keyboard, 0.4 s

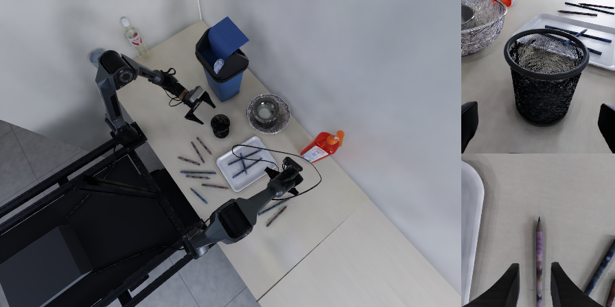R 212 846 91, 4 100 1, 74 -2 -68, 27. L -114 820 418, 75 42 -50, -55 -1 -84, 99. Camera 911, 0 97 26, 100 0 0

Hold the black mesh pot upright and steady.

R> d1 f4 j1 x1 L> d2 f3 s2 i1 e2
